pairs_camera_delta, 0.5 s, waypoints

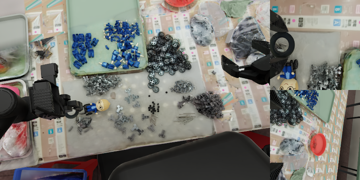R 323 -137 661, -35 -58 73, 90 -43 8, 108. L -248 77 790, 0 22 98, 98 -20 5, 59. Camera 853, 0 -22 -97

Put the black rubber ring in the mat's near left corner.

L: position x=+57 y=+87 z=-7 rotation rx=-0.2 ry=+0.0 rz=+0.5 grip=-7
